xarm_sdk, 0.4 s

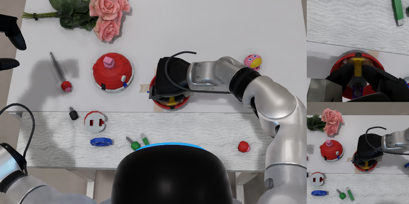R 306 1 62, -1 0 -100, -11 99 0, 9, tips -7 70 124, -11 87 122, -48 36 55. L 302 274 309, -5 -61 -79, 89 -38 24, 19, tips 17 71 123, 17 96 127, 51 47 52. Camera -1 2 845, 35 5 -93, -1 -100 -6
right.set_servo_cartesian([305.7, 0.8, 62.4, 179.8, -0.7, -174.0])
right.set_gripper_position(81)
right.move_thumb(-7.2, 69.8, 124.0)
right.move_index(-11.2, 86.7, 121.6)
right.move_middle(-47.5, 36.4, 55.3)
left.set_servo_cartesian([302.3, 274.2, 308.5, 162.8, 34.4, 56.8])
left.set_gripper_position(173)
left.move_thumb(17.3, 71.0, 122.8)
left.move_index(17.0, 96.1, 127.5)
left.move_middle(51.4, 46.8, 52.0)

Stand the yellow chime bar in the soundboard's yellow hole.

right.set_servo_cartesian([304.0, -0.4, 55.0, 180.3, -0.8, -173.7])
right.set_gripper_position(0)
right.move_index(-11.3, 87.0, 121.7)
left.set_servo_cartesian([302.3, 274.3, 308.5, 162.9, 34.4, 56.9])
left.set_gripper_position(215)
left.move_thumb(17.3, 71.1, 122.8)
